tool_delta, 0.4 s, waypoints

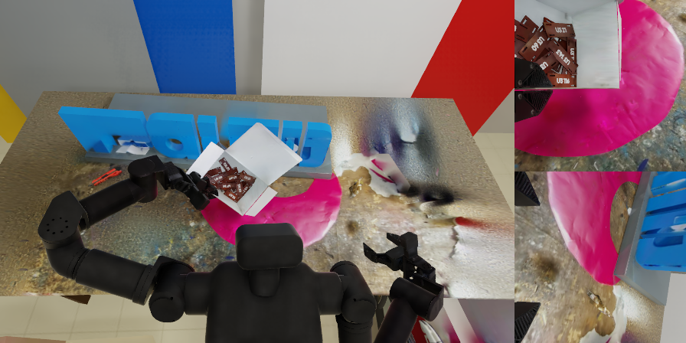R 473 1098 421, -31 59 75, 93 1 38, 103. L -149 1023 570, 44 87 23, -66 49 -57, 2. Camera 1258, 2 83 55, 100 -2 0

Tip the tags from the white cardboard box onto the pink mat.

L490478513497492517498
